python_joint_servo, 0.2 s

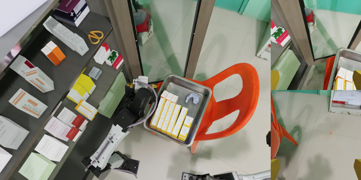R joints -64 91 94 -61 -49 -48, 275 -498 299, 84 3 -54, 2 -100 -3, 94. L joints -25 76 91 -50 -28 -16, 355 152 368, 86 13 -49, 13 -99 -5, 93. Camera -19 -5 1251, 36 19 -91, 23 -97 -11
right.servo_j([-1.113, 1.585, 1.645, -1.067, -0.862, -0.838])
right.gripper.move(0.094)
left.servo_j([-0.439, 1.319, 1.588, -0.876, -0.496, -0.271])
left.gripper.move(0.093)

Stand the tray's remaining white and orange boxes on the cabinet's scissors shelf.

left.servo_j([-0.463, 1.326, 1.546, -0.846, -0.415, -0.263])
left.gripper.move(0.094)
